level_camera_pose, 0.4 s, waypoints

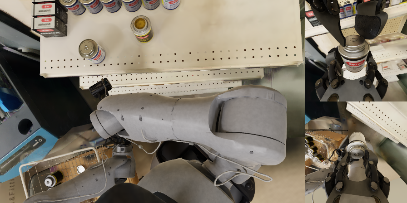R -204 743 10, -18 98 9, 84 11 54, 42. L -214 795 22, 4 -6 100, 98 18 -2, 67. Camera 715, -13 99 5, 99 13 0
R449686253482598509584511554042 L447699255504494600598518498067

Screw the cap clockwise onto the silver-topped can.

R449686253482598510598518495000 L446699255504494600598518498027
